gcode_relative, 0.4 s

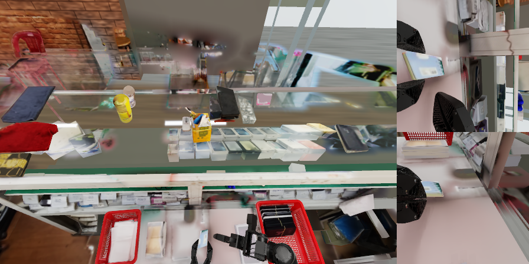R 342 -76 30, 26 71 -66, -6 -67 -74, 0. L 318 -14 8, 94 -10 -33, -11 -99 0, 44. Camera 145 4 1130, 62 2 -78, 3 -100 0

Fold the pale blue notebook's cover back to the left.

T1 G91 G1 X10.5 Y15.6 Z-14.7 A0.2 B0.0 C0.2 S0.0
T2 G91 G1 X0.0 Y0.0 Z0.0 A0.0 B0.0 C0.0 S40.3
